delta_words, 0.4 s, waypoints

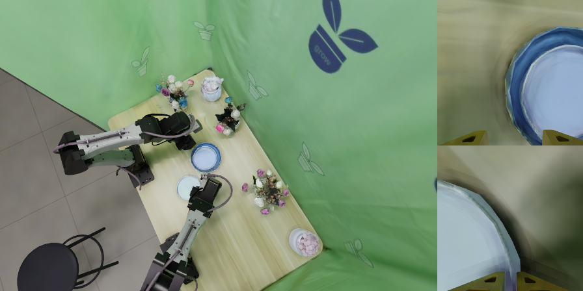R -83 1009 38, -19 93 32, 93 28 -26, 5. L -119 919 254, 47 88 6, 53 -23 -82, 30. Camera 1035, 0 97 24, 100 0 0

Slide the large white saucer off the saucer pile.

R left 6 down 4 away 5 tipaway 2 ccw 1 tipleft 2 close 5 L right 5 down 13 near 12 tipnear 2 tipright 1 close 1
